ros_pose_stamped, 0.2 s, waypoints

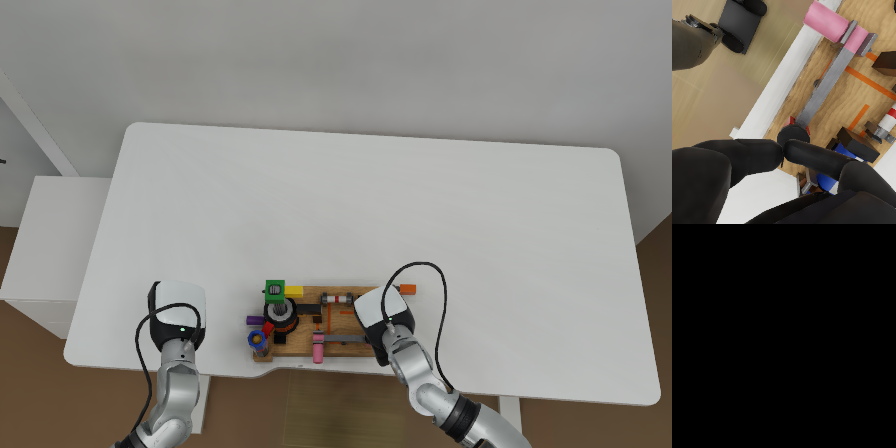R 311 -99 107, -3 1 -100, 88 48 -2, 0, tips -11 105 183, -9 120 186, -17 98 120, -37 101 116, -58 103 121. L 336 250 168, 33 37 -87, 94 -17 29, 21, tips -6 86 196, -5 122 200, 5 92 124, 26 97 121, 46 101 126. Camera -3 -30 1193, 45 0 -89, 0 -100 0
right_pose: {position: {x: 0.3109, y: -0.0994, z: 0.1065}, orientation: {x: -0.510, y: -0.860, z: 0.004, w: 0.017}}
right_gripper: {position: 0.0000}
right_thumb: {thumb_x: -0.0114, thumb_y: 0.1046, thumb_z: 0.1828}
right_index: {index_x: -0.0087, index_y: 0.1198, index_z: 0.1857}
right_middle: {middle_x: -0.0169, middle_y: 0.0979, middle_z: 0.1202}
right_ring: {ring_x: -0.0375, ring_y: 0.1009, ring_z: 0.1162}
right_little: {little_x: -0.0579, little_y: 0.1028, little_z: 0.1206}
left_pose: {position: {x: 0.3358, y: 0.2501, z: 0.1675}, orientation: {x: -0.723, y: -0.642, z: -0.255, w: 0.027}}
left_gripper: {position: 0.0207}
left_thumb: {thumb_x: -0.0058, thumb_y: 0.0860, thumb_z: 0.1962}
left_index: {index_x: -0.0051, index_y: 0.1218, index_z: 0.2002}
left_middle: {middle_x: 0.0052, middle_y: 0.0919, middle_z: 0.1245}
left_ring: {ring_x: 0.0255, ring_y: 0.0973, ring_z: 0.1213}
left_little: {little_x: 0.0456, little_y: 0.1006, little_z: 0.1259}

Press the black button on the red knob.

right_pose: {position: {x: 0.3164, y: -0.1057, z: 0.1032}, orientation: {x: -0.521, y: -0.853, z: 0.005, w: 0.002}}
right_thumb: {thumb_x: -0.0114, thumb_y: 0.1045, thumb_z: 0.1829}
right_index: {index_x: -0.0087, index_y: 0.1197, index_z: 0.1856}
left_pose: {position: {x: 0.3358, y: 0.2498, z: 0.1675}, orientation: {x: -0.723, y: -0.642, z: -0.255, w: 0.027}}
left_gripper: {position: 0.0264}
left_thumb: {thumb_x: -0.0058, thumb_y: 0.0866, thumb_z: 0.1959}
left_index: {index_x: -0.0051, index_y: 0.1213, index_z: 0.1999}
